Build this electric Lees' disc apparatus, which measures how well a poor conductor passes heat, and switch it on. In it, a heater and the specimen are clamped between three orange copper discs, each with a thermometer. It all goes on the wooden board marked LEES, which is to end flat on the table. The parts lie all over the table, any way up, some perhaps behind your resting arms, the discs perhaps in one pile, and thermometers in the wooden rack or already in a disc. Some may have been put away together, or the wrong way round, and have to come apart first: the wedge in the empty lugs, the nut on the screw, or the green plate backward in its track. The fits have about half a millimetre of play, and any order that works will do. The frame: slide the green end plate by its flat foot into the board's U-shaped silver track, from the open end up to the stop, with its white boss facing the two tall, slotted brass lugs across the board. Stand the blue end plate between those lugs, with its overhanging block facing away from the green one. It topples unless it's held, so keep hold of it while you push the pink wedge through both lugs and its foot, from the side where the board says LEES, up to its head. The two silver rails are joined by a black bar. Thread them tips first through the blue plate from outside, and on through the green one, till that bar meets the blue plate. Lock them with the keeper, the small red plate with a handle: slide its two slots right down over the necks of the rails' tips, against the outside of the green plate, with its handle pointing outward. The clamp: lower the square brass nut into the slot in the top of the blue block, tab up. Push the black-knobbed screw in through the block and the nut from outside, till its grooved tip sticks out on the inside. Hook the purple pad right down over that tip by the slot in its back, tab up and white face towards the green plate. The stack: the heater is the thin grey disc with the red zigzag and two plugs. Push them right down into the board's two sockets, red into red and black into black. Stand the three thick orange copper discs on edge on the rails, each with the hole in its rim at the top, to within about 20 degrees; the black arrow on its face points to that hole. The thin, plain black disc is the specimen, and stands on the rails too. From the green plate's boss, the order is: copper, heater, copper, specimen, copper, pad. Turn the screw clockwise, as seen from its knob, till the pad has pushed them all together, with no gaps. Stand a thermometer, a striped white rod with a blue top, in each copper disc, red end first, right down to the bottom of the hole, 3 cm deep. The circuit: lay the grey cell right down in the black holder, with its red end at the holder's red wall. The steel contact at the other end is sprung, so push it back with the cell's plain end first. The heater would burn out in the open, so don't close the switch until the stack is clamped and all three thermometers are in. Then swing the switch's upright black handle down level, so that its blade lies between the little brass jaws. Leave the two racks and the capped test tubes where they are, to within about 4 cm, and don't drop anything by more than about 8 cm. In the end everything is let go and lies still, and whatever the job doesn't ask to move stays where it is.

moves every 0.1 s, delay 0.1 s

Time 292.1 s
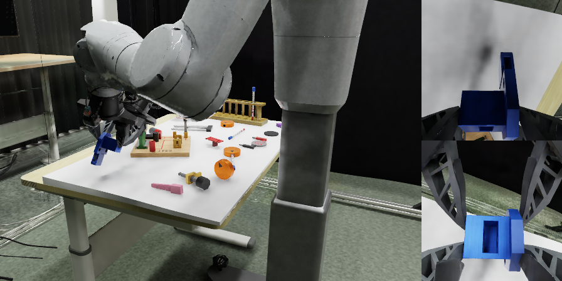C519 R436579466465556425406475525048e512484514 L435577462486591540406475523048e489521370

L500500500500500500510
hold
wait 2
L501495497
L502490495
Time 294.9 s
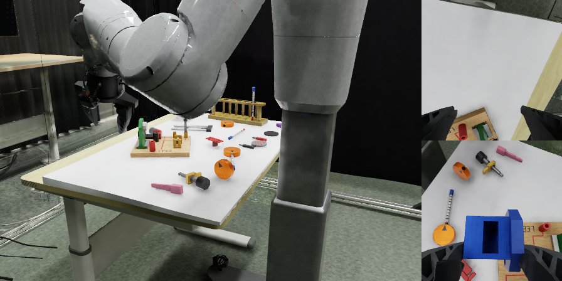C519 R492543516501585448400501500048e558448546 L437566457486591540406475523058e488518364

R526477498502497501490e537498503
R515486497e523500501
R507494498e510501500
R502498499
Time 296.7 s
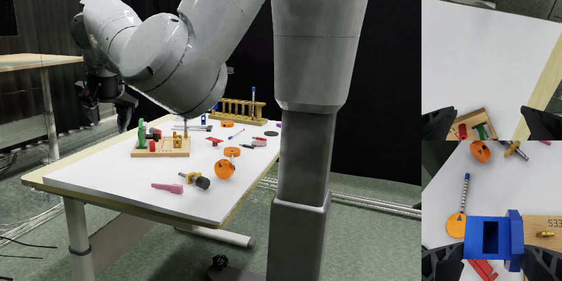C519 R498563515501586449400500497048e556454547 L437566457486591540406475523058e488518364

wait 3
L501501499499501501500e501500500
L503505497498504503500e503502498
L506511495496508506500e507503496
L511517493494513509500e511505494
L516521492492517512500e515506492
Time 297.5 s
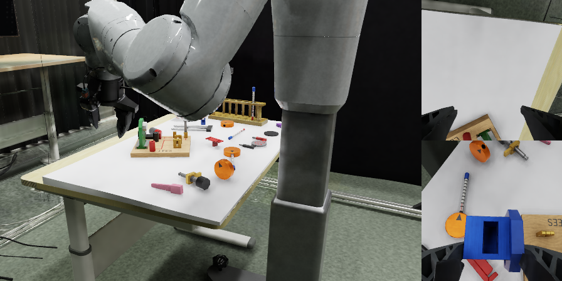C519 R498563515501586449400500498048e556454547 L438570455482591536411469534058e490519363

L521524490491521513500e519506490
L526525489490524514500e521506489
L529524488488526514500e523506488
L535523489487529514500e525505488
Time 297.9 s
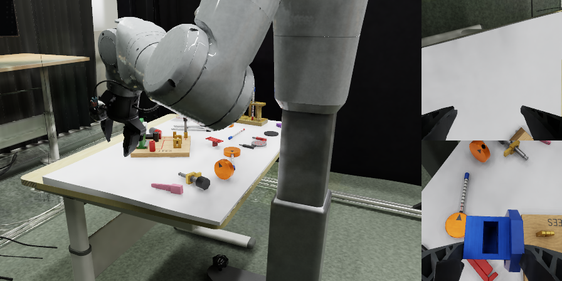C519 R498563515501586449400500498048e556454547 L445579449473592529436460565058e498521359

L538521489487531513500e526504487
L542519489487532512500e527503486
L543516488487532512500e527501485
L545513488486531511500e527500486
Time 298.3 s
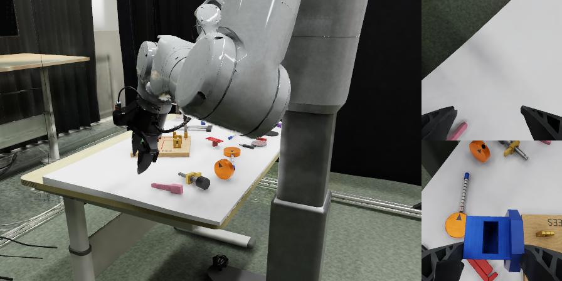C519 R498563515501586449400500498048e556454547 L459586444466591525480467592058e508522354

L544510488486530509500e526499487
L542506489487529508500e524497487
L539504489488526507500e523496488
L536502489489523506500e520496489
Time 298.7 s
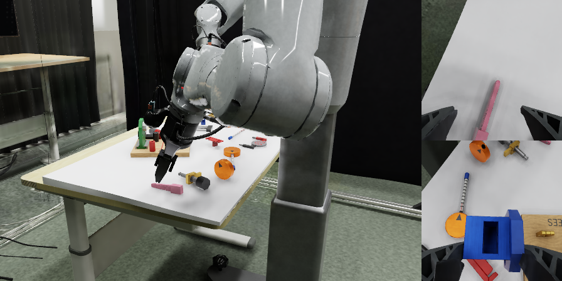C519 R498563515501586449400500498048e556454547 L474589438462590521523487597058e517522349

L530500491491519505500e518496490
L525499493493516504500e514496492
L519498495495511502500e510497495
L512499497497507501500e506498497
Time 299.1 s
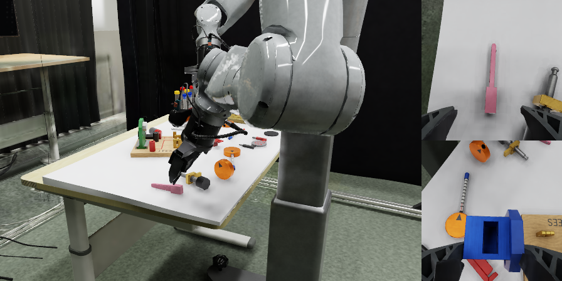C519 R498563515501586449400500498048e556454547 L483589435461590519545501589058e523520346

L505499499499503501500e503500499
L503499501
L502499502
L502499502
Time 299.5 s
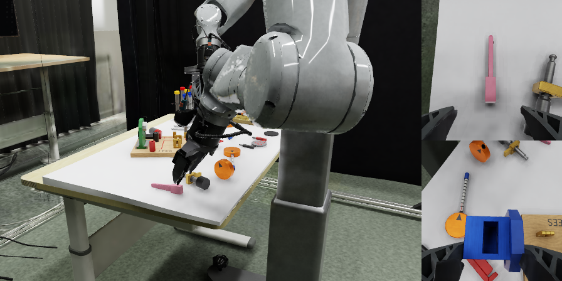C519 R498563515501586449400500498048e556454547 L484589434461590519547502589058e524520345

L502499502
L502499502
L501499502
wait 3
L499503502500500499469
L497507502500500500469
L495509502500500500481
L495509502
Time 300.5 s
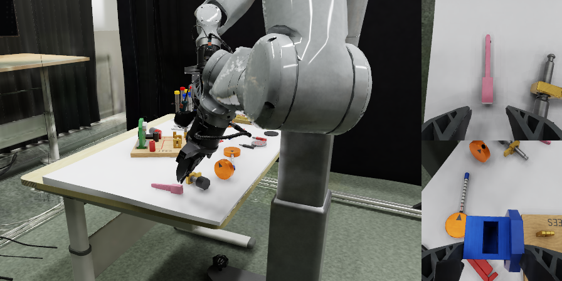C519 R498563515501586449400500498048e556454547 L483591435461590519547501588029e523520346

L495511503
L494513502
L494512502
L495510502
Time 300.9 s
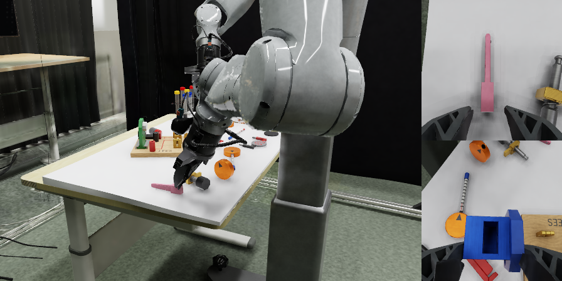C519 R498563515501586449400500498048e556454547 L482595436461590519547501588029e522521347

L496508502
L497506501
L497505501
L498505501
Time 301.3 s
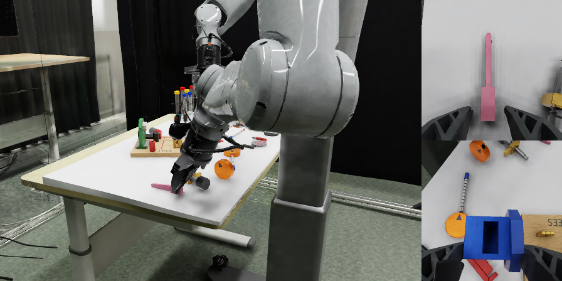C519 R498563515501586449400500498048e556454547 L481598436461590519547501588029e522522348

L498503500
hold
L499500500500500500471
L499500500500500500471
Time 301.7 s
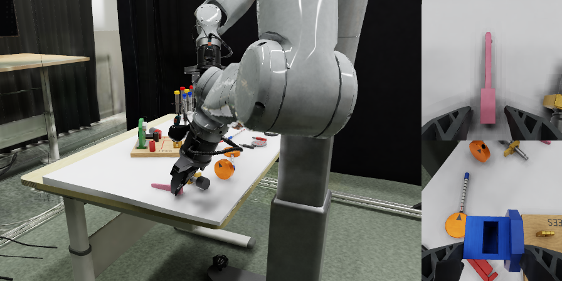C519 R498563515501586449400500498048e556454547 L480598437461590519547501588016e522522349

L499500500500500501484
L499500500500500501489
L500501500500500500489
L500501500500500500489
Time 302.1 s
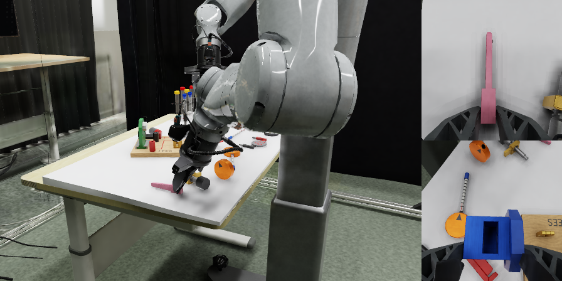C519 R498563515501586449400500498048e556454547 L480598437461590519547502588012e522522349

L500497500
L500493500
L500488500
L499486499
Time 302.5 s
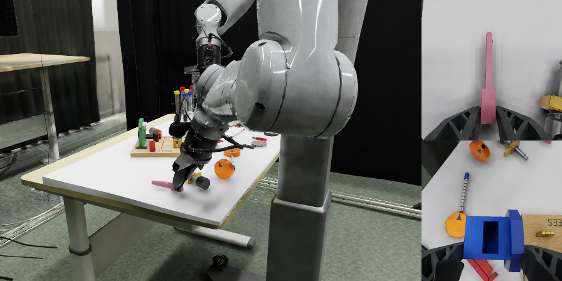C519 R498563515501586449400500498048e556454547 L480596437461590519547501588012e522522348

L499481499
L499477499
L499485500
L499495499
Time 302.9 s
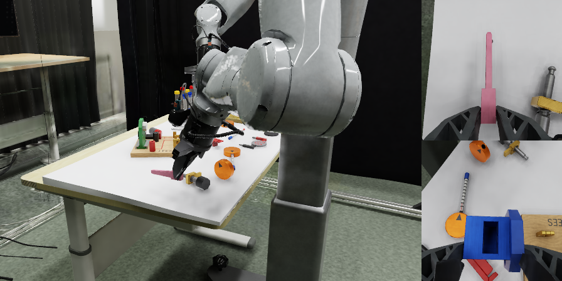C519 R498563515501586449400500498048e556454547 L480588437461590520547501588012e522521348

L499500498
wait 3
L499500504500501500490e498501502
L498499518503505500490e491503506
L498498537507511501490e481505511
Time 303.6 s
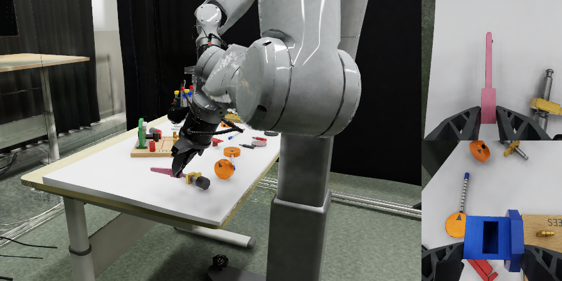C519 R498563515501586449400500498048e556454547 L480588440461590522549500587011e519522349

L499496553509517501490e470506517
L500495562509521502490e462505522
L501493567510525503490e455502526
L503493564508528504490e450497528
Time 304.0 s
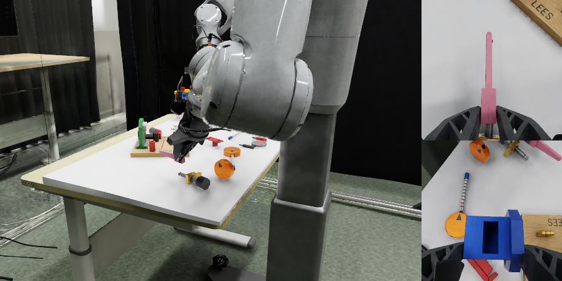C519 R498563515501586449400500498048e556454547 L481586464470584545572489568011e507523356

L503495556505529504490e447491529
L501497546502529504490e447485530
L496500533499527505490e449480528
L490503521497525506490e452475526
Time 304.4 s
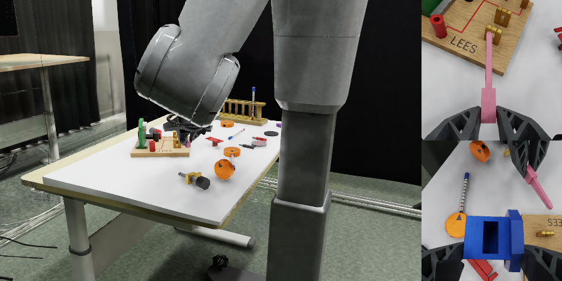C519 R498563515501586449400500498048e556454547 L483585484490581557595491529011e485517368

L485505510495522506490e457472523
L480506502493518505490e464472520
L478504497493514505490e471475516
L480503496494510504490e479480512
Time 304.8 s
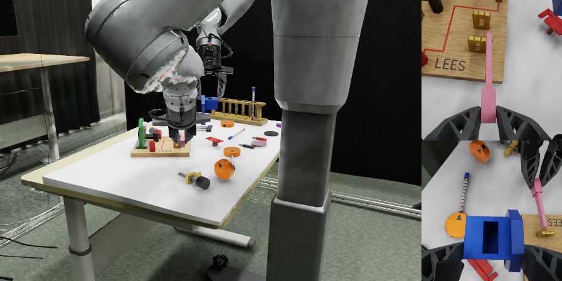C519 R498563515501586449400500498048e556454547 L477587485498585552600497508012e473509374

L486502496496506503490e488487507
L493501499498502502490e495495504
hold
hold
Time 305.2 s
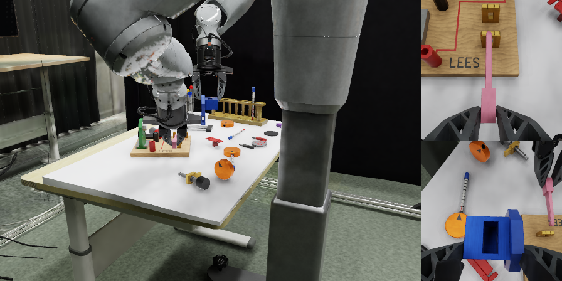C519 R498563515501586449400500498048e555454547 L474587484498587549600500503012e469505377

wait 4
R495502503e495502499
R480507506502499500490e481508497
R463514505e466518493
R453518496e459526489
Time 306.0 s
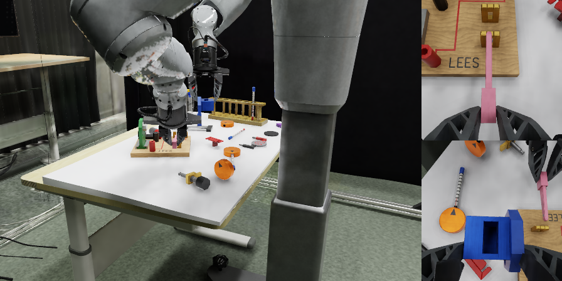C519 R490565517501587451400500497048e549457545 L474587484498587549600500503012e469505377

R457520489499500500490e463529487
R470515487e475522490
R488507493e489511495
R498502498
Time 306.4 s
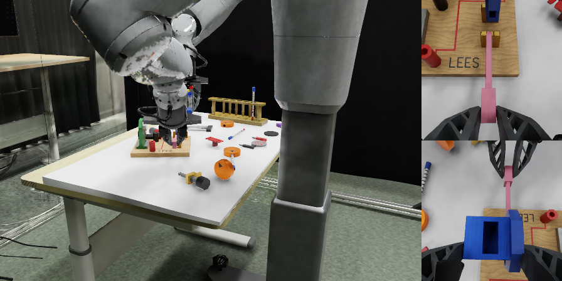C519 R478571514501587450400499497048e539464542 L474587484498587549600500503012e469505377

hold
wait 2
R500500500499501500490 L500503500
L500505500
R500501500 L501506500
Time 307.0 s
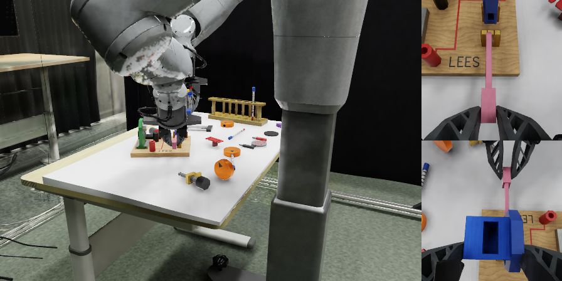C519 R478571514501587450400500498048e539465542 L473588484498587549600500503012e469505377

L502506500
R500501499 L502506500500500499490
L502505500e497496502
L501504500e496495502
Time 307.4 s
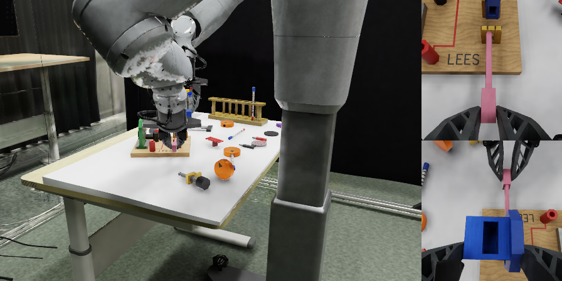C519 R478572514501587450400500498048e539465542 L474590484499587549600499504012e469505378

L500504500
L500504500
L501504500501500499490
L500504500
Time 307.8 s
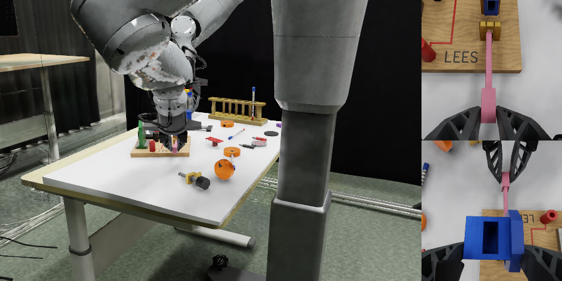C519 R478572514501586450400500498048e539465542 L474591484499587550600499503012e468504379

L500504499
L501504500
L502504500
L502505500
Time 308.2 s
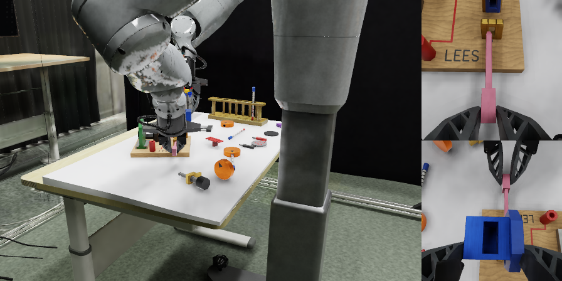C519 R478571514501586450400500498048e539465542 L474593484499587550600499504012e469505379

L501505500
L502503500
L502501500
hold
